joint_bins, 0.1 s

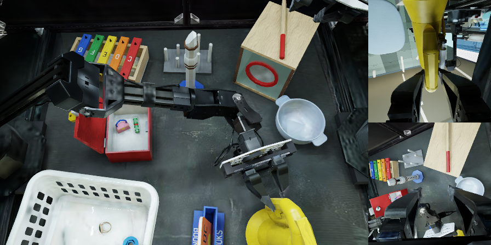R joints -19 -27 13 -19 81 87, 148 -211 332, 43 24 -87, -19 -92 -35, 45. L joints 5 55 -34 -89 73 -70, -162 -156 158, -94 -32 -11, 32 -95 1, 21. Camera -296 21 770, 45 -1 -89, -2 -100 -1

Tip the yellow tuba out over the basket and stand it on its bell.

128 128 128 128 128 128 192 128 129 128 128 128 128 0
